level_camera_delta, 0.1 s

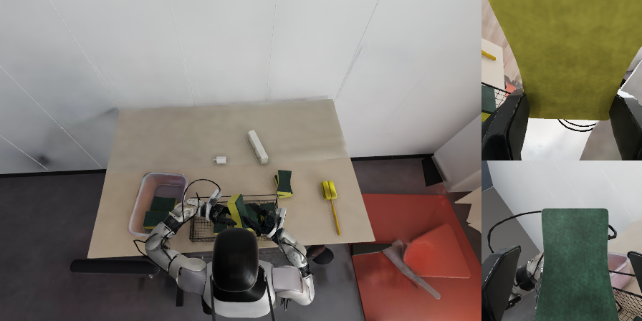R 12 868 301, -80 -31 52, 28 56 78, 79. L -30 910 289, 96 -11 -28, -29 -57 -77, 51. Camera 1110, -2 86 50, 100 2 0

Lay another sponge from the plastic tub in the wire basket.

R484498509498498500501 L500500500500500500484
